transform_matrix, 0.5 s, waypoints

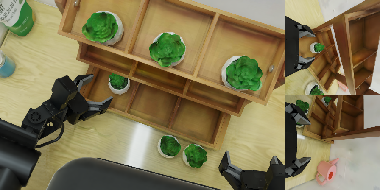R 256 -224 146, 79 14 -59, 15 -99 -3, 107. L 325 180 97, 71 -47 -52, -55 -84 1, 75. Camera 154 16 906, 22 6 -97, 26 -97 0
right matrix: 0.588 0.150 0.795 0.256 0.066 -0.988 0.138 -0.224 0.806 -0.028 -0.591 0.146; gripper: 0.107
left matrix: 0.441 -0.550 0.709 0.325 -0.278 -0.835 -0.475 0.180 0.853 0.013 -0.521 0.097; gripper: 0.075

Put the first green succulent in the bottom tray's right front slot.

left matrix: 0.442 -0.561 0.700 0.276 -0.297 -0.828 -0.476 0.208 0.846 0.003 -0.532 0.154
